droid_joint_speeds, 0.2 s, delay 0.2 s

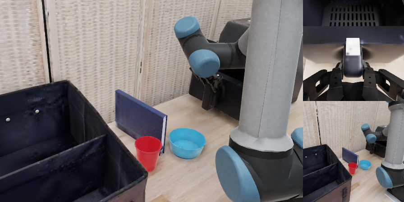R joints -207 -78 127 -156 -122 60, 450 -223 129, -2 -58 -81, -100 2 1, 31. Camera -119 588 567, 65 -60 -47, -65 -76 7

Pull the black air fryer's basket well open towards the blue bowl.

[0.12, 0.17, 0.06, -0.26, -0.20, 0.06, 1.00]
